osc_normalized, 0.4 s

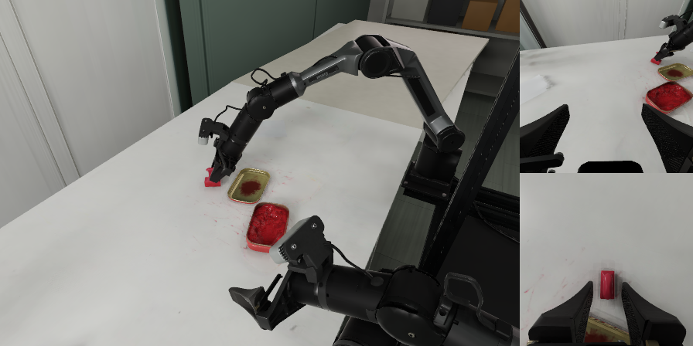R 466 7 42, 42 28 -86, 54 -84 -1, 38. L 170 280 149, 90 -7 -44, -11 -99 -7, 100. Camera 2 567 593, 40 -68 -61, -86 -51 0

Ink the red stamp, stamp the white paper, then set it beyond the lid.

[-0.159, -0.108, 0.339, 0.002, -0.003, -0.002, -0.39, 0.000, 0.000, 0.000, 0.000, 0.000, 0.000, -1.00]
